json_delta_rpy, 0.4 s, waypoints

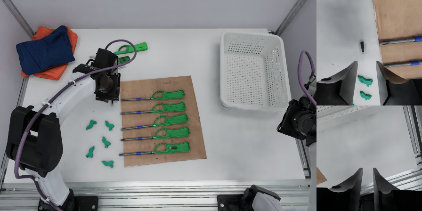R 226 -400 185, 45 -20 -87, -40 -92 1, 20. L 387 180 55, 32 -6 -95, -9 -100 3, 28. Camera 10 10 870, 39 -2 -92, -1 -100 1

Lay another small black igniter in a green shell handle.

{"right": {"position": {"x": -0.2, "y": 0.1, "z": -0.2}, "rotation": {"roll": 0.0, "pitch": 0.1, "yaw": 0.0}, "grip": 0.21}, "left": {"position": {"x": 12.2, "y": 6.5, "z": -10.6}, "rotation": {"roll": 1.5, "pitch": -1.0, "yaw": 3.9}}}
